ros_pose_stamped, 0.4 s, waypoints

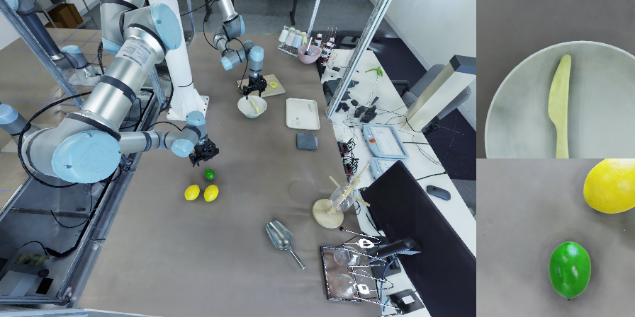R 207 -524 100, 0 0 -100, -74 -68 0, 78. L 451 -5 121, 0 1 -100, -92 -39 0, 88. Camera 423 -1134 997, -4 58 -81, 100 7 1
right_pose: {position: {x: 0.2071, y: -0.5242, z: 0.0997}, orientation: {x: 0.915, y: -0.403, z: 0.000, w: 0.002}}
right_gripper: {position: 0.0777}
left_pose: {position: {x: 0.4508, y: -0.0053, z: 0.1215}, orientation: {x: -0.833, y: 0.553, z: 0.001, w: 0.003}}
left_gripper: {position: 0.0876}

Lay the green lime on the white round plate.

right_pose: {position: {x: 0.2072, y: -0.5240, z: 0.0998}, orientation: {x: 0.915, y: -0.403, z: 0.000, w: 0.002}}
right_gripper: {position: 0.0779}
left_pose: {position: {x: 0.4678, y: 0.1313, z: 0.1663}, orientation: {x: -0.835, y: 0.550, z: 0.001, w: 0.003}}
left_gripper: {position: 0.0873}
